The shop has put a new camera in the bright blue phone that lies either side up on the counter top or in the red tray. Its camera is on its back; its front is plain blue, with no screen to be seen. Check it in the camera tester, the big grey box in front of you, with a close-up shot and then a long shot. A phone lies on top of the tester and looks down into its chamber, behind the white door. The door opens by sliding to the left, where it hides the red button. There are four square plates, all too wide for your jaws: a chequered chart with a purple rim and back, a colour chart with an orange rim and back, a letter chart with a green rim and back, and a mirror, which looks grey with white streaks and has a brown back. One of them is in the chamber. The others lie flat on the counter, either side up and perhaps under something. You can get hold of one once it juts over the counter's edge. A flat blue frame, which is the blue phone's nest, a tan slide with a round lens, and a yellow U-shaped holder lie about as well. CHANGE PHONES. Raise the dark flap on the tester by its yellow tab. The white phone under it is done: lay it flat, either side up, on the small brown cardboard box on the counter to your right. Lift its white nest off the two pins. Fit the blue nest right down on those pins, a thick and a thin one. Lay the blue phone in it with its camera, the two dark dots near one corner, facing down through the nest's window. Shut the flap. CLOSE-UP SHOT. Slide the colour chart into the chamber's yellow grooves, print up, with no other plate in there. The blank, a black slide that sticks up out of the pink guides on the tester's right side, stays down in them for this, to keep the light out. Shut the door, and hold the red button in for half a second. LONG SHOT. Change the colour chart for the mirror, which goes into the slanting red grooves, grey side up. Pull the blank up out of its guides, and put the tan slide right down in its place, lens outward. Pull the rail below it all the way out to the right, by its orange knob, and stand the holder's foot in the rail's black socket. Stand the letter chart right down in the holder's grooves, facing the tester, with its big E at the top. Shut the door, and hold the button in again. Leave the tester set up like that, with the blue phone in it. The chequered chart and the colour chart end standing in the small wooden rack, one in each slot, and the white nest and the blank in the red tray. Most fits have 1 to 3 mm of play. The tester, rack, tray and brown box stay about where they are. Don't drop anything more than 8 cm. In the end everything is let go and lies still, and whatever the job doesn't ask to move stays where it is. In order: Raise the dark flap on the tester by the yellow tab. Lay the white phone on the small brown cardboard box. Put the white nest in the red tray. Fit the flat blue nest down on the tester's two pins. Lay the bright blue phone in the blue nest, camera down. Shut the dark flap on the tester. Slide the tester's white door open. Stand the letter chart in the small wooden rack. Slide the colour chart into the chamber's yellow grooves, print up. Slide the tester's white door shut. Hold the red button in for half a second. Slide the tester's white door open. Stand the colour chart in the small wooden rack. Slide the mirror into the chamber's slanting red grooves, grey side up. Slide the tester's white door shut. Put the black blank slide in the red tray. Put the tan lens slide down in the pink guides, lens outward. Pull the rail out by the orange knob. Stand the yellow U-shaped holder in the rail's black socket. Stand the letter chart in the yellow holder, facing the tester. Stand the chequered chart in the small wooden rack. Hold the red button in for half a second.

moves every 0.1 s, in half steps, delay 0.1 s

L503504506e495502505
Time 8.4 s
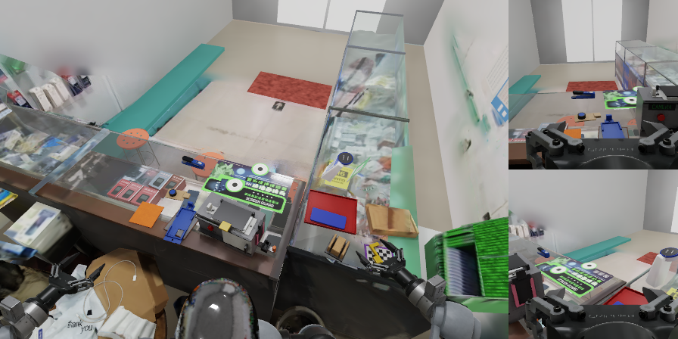C548 R596713359458526587590502543103e597731219 L372713347535527590593501464102e382723205

L513512525500506504500e482508516
L532524550501512512500e462514535
L552532574504516518500e446518553
L576536591507522521500e434520569
L600536604509528527500e424516588
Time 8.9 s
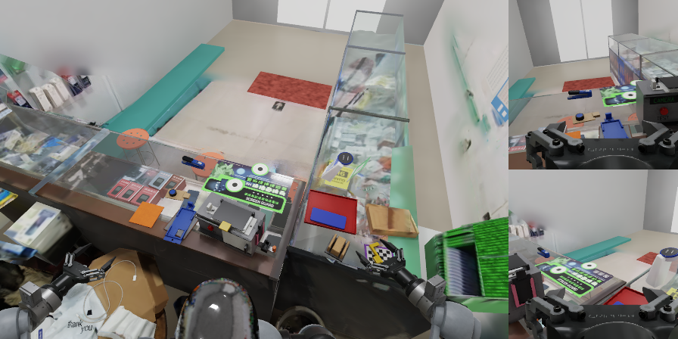C548 R596713359458526587590502543103e597731219 L380720361540530587588513455102e372725215

L620532608514532534500e418508603
L640524603517536542500e420494615
L655516594522540546500e421478627
L667510578526544549500e430462632
L670510557529544553500e440444630
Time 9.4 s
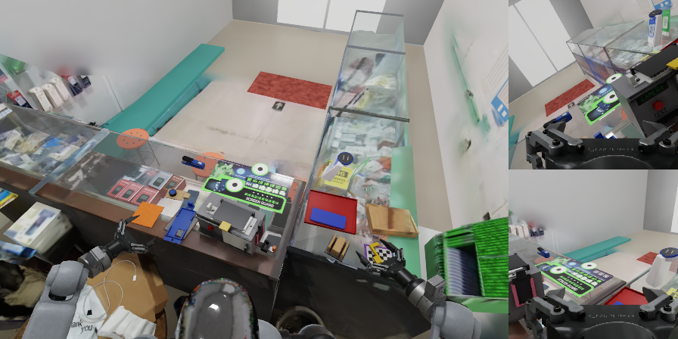C548 R596713359458526587590502543103e597731219 L413726388553534578558553438102e354721243

L670510535531544555500e451426625
L661514512533546552500e464414615
L644522494532546550500e478404601
L620530479530544549500e491398586
L599534468526542545500e501400570
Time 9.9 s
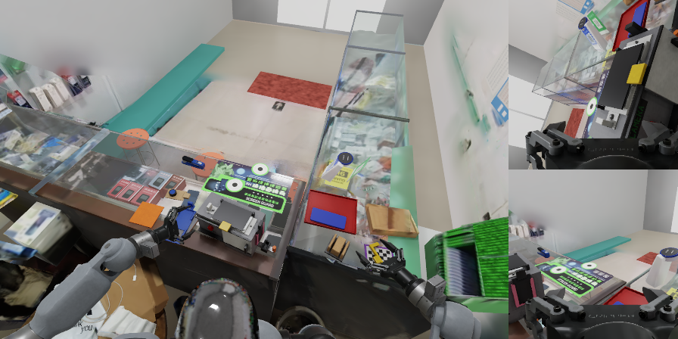C548 R596713359458526587590502543103e597731219 L450730392564540566500585448102e345701270

L576538462521536540500e507400556
L550538462518530534500e513408537
L536536463514526529500e513428527
L521528471509518521500e512448517
L512516482503510512500e509468509
